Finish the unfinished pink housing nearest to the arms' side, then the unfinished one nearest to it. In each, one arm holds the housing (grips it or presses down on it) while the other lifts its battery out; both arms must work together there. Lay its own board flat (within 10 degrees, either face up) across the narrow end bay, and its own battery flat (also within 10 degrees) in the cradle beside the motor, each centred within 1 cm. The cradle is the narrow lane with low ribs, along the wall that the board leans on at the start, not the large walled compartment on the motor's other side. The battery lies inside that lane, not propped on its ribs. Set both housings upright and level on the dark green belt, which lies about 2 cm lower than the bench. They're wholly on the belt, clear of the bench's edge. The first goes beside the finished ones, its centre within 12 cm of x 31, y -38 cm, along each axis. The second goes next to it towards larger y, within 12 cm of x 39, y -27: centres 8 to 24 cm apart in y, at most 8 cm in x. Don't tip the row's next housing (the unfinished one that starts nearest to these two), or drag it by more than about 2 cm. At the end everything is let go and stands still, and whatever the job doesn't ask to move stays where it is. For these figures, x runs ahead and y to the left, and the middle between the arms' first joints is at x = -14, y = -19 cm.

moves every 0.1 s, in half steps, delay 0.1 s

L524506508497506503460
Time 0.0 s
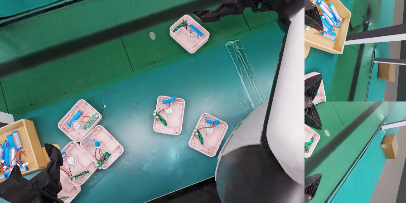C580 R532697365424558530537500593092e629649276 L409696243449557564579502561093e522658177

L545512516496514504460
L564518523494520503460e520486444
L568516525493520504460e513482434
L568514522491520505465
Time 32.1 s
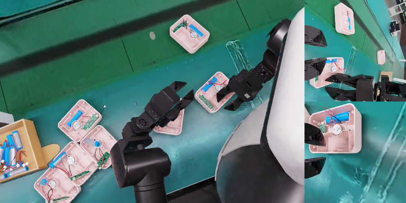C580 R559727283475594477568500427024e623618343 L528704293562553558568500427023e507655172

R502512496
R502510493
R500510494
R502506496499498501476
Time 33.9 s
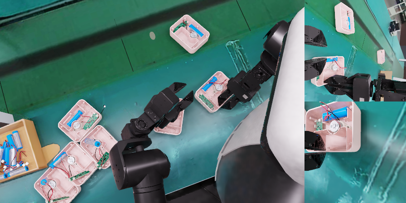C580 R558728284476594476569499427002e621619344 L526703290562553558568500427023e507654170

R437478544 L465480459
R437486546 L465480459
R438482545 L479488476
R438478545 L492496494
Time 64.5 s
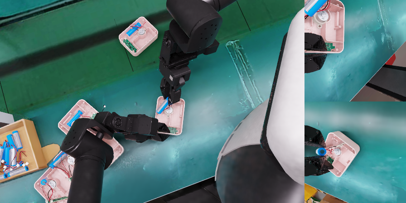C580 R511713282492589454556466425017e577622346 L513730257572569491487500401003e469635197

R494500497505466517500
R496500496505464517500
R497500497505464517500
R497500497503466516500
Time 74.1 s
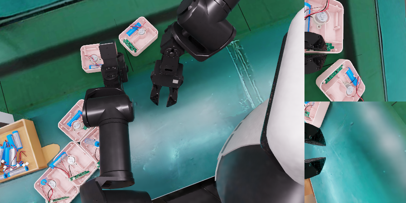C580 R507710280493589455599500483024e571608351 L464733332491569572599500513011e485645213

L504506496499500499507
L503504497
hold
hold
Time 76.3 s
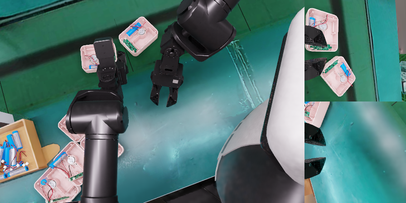C580 R507710280493589455599500483024e571608351 L466712325491569571599500513023e476642199

hold
hold
hold
hold
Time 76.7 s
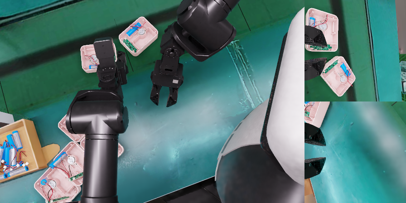C580 R507710280493589455599500483024e571608351 L466712325491569571599500513023e476642199

hold
hold
hold
hold
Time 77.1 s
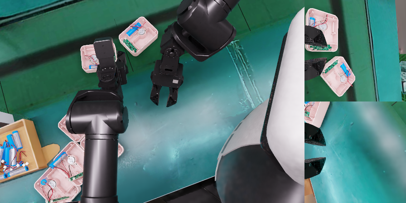C580 R507710280493589455599500483024e571608351 L466712325491569571599500513023e476642199

done
